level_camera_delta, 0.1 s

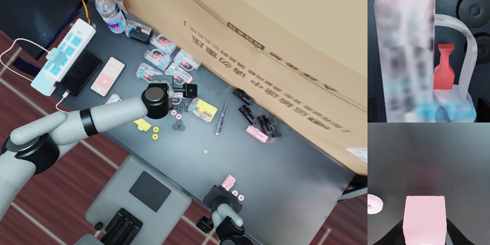R 120 794 -165, 18 96 23, -81 1 59, 22. L -78 810 157, 0 100 0, 0 0 -100, 66. Camera 834, -1 100 8, 100 1 0

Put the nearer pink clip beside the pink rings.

R496516499500499501490 L500500500500500500501
